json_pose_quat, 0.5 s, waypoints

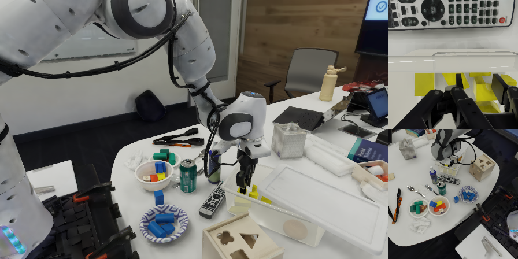R 653 -16 61, 0 0 -100, 89 46 0, 43. Camera 142 -521 628, 46 77 -44, 86 -51 -1
{"arm": {"position": [0.653, -0.016, 0.061], "rotation": [0.001, 0.518, 0.856, -0.001], "gripper": 0.043}}

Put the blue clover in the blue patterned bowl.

{"arm": {"position": [0.650, -0.013, 0.164], "rotation": [0.000, 0.510, 0.860, -0.002]}}
